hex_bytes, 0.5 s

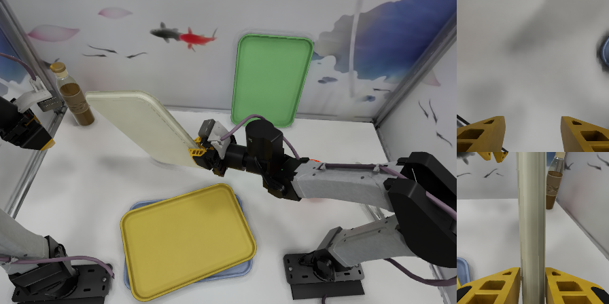R -37 521 372, -90 24 35, 32 -17 93, 16. L -387 522 380, 40 91 10, 68 -22 -70, 41. Camera 707, 7 82 57, 100 -9 0

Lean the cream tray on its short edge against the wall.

71270B6F686B7CC275FFF800800800800800800935
